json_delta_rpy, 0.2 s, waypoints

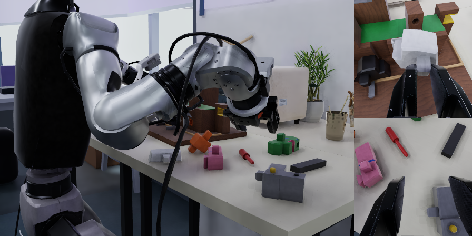R 236 -300 99, 68 36 -64, 48 -88 1, 46. L 290 80 109, 83 -24 -50, -28 -96 0, 14. Camera -232 -733 236, 55 81 -19, 83 -56 0

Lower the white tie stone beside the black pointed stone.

{"right": {"position": {"x": 0.0, "y": 0.0, "z": -0.1}}, "left": {"position": {"x": 9.1, "y": 6.0, "z": 4.8}, "rotation": {"roll": -0.9, "pitch": 0.0, "yaw": 9.1}, "grip": 0.00}}
